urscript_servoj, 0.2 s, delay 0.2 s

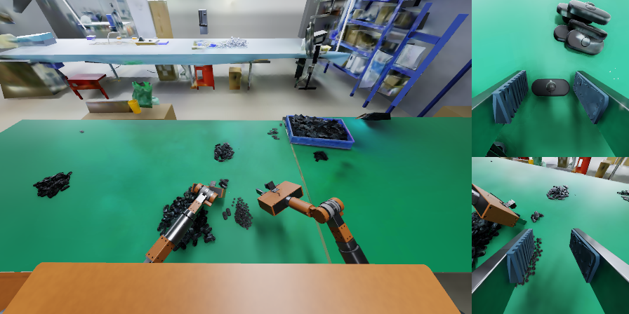R joints 107 -76 -111 -107 27 63 -7, 464 -127 200, 68 45 -58, 55 -83 0, 41. L joints -99 -109 117 -75 23 64 -20, 561 122 17, 49 -10 -87, -20 -98 0, 52. Torso joints 244. Base. Camera 60 -1 835, 69 0 -72, 0 -100 0
servoj([1.8660, -1.3328, -1.9331, -1.8700, 0.4695, 1.0958, -0.1176]) # right
rq_move(137) # right
servoj([-1.7224, -1.9062, 2.0412, -1.3107, 0.3999, 1.1096, -0.3549]) # left
rq_move(104) # left
set_torso([0.244])
set_base([0.000, 0.000, 0.0000])

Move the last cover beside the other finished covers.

rq_move(139) # right
servoj([-1.7224, -1.9059, 2.0411, -1.3086, 0.3999, 1.1073, -0.3562]) # left
rq_move(123) # left
set_base([0.000, 0.000, -0.0002])
